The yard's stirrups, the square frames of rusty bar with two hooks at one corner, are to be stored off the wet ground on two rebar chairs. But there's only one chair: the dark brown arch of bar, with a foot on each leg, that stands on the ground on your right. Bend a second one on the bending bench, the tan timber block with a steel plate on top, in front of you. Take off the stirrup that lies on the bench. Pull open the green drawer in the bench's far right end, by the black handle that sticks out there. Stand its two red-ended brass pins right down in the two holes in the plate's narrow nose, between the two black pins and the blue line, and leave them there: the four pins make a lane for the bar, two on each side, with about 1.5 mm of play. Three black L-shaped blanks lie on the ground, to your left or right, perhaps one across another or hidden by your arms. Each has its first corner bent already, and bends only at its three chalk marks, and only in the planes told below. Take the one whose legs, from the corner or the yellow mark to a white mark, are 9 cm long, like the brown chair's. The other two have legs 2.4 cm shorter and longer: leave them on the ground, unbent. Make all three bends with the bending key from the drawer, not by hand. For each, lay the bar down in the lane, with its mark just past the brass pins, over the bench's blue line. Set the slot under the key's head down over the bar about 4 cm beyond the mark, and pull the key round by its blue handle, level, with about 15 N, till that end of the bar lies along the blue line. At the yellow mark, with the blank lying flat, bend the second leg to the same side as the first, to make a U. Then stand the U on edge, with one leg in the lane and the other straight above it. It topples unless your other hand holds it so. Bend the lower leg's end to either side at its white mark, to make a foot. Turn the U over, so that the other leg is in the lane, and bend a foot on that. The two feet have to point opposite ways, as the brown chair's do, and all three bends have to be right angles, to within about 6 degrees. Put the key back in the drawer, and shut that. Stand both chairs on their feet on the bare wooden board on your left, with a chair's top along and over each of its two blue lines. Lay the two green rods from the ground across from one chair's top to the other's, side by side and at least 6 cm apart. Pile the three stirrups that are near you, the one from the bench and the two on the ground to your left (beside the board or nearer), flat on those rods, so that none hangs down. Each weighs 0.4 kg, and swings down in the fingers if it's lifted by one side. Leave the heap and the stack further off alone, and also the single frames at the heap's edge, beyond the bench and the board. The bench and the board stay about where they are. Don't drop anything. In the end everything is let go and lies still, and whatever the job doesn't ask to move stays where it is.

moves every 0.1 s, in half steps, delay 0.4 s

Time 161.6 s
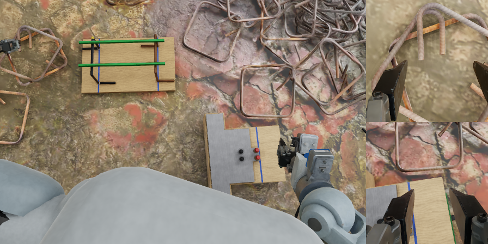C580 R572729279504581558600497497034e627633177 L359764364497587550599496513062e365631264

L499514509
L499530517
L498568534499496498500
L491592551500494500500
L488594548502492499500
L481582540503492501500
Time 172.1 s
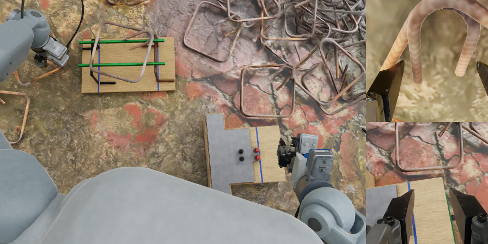C580 R572729279504581558600497497034e627633177 L382795359479597511451499413068e391656289

L500500500500500500460
L501502496498500501460
L501502496498500501460
L501502497500500500460
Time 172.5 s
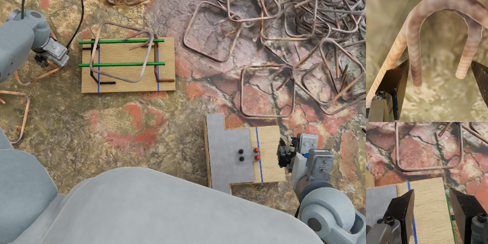C580 R572729279504581558600497497034e627633177 L382796359479597511451500413049e391657289

hold
hold
hold
hold
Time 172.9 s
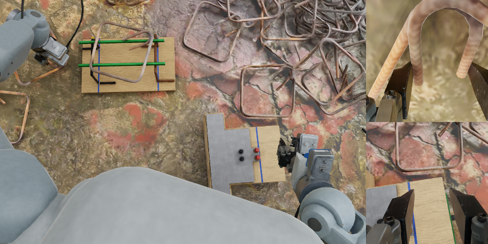C580 R572729279504581558600497497034e627633177 L382796359479597511451500413049e390656288

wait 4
L501484496
L501466496
L499428503
L503398510
L511386515
L519388513
L530394509
L537398509501504497490
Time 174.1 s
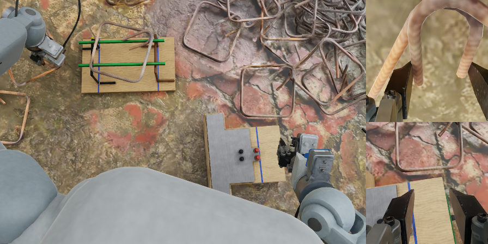C580 R572729279504581558600497497034e627633177 L380784357478597510451498413049e384649286

L558408504501506497490
L571414505503506497490
L592424500503508497490
L605430500503508497490
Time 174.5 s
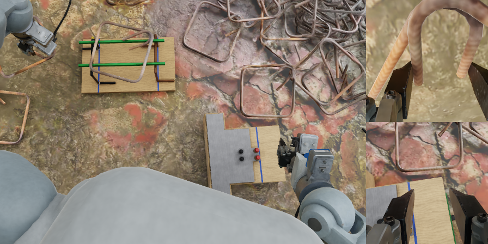C580 R572729279504581558600497497034e627633177 L383764357478597510451498413049e376637282

L623444496503510497490
L631452496505512496490
L639468493503514495490
L635476494503512497490
